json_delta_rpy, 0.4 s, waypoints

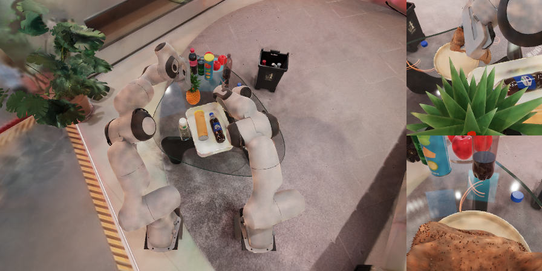R 782 -162 119, 62 12 -78, 19 -98 0, 59. L 725 108 307, 4 -50 -87, -100 -7 0, 44. Camera -172 32 1251, 49 0 -87, 1 -100 0

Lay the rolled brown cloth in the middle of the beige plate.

{"right": {"position": {"x": 59.6, "y": 14.4, "z": -36.9}, "rotation": {"roll": -0.7, "pitch": -1.0, "yaw": 0.4}, "grip": 0.66}, "left": {"position": {"x": 0.0, "y": 0.0, "z": 0.2}, "grip": 0.49}}
